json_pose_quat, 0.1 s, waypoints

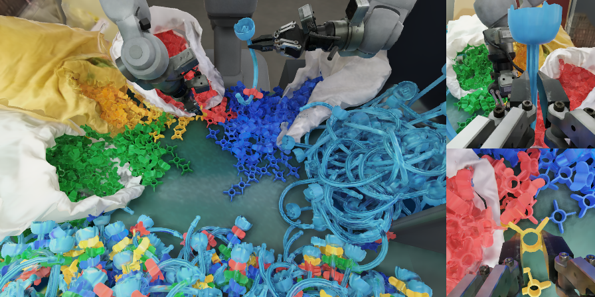R 520 -103 105, -19 30 -94, 90 43 -4, 21. L 490 43 341, 5 -99 -9, -100 -6 6, 10. Camera 983 -26 757, -45 0 -89, -1 100 0
{"right": {"position": [0.520, -0.103, 0.105], "rotation": [0.162, -0.526, -0.831, -0.078], "gripper": 0.021}, "left": {"position": [0.490, 0.043, 0.341], "rotation": [0.479, 0.549, -0.492, 0.476], "gripper": 0.010}}

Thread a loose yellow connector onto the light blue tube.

{"right": {"position": [0.535, -0.095, 0.128], "rotation": [0.172, -0.561, -0.805, -0.089], "gripper": 0.000}, "left": {"rotation": [0.478, 0.549, -0.492, 0.477], "gripper": 0.000}}
